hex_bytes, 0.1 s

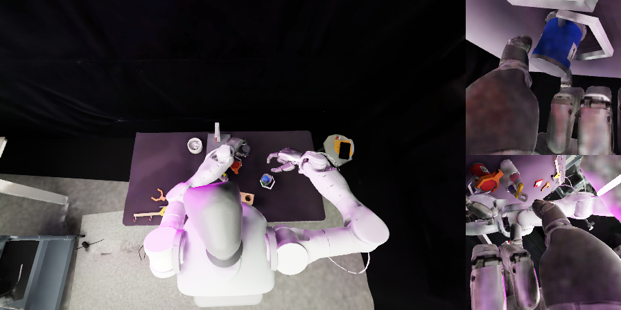R 212 1009 337, -60 76 -23, 37 1 -93, 33, tips -43 -75 195, -39 -120 199, -24 -81 96, -2 -80 90, 17 -88 80. L 96 1218 512, 50 86 1, -3 0 100, 60, tips -49 63 189, -49 139 195, -24 86 93, -4 87 86, 15 92 76. Camera 1267, 1 93 36, 100 -2 0

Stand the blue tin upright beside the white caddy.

800800800800800800A1C8008008008008008008008008008008008008008008007F57FB8038008008005F1800800800800800800800800800800800800800800800
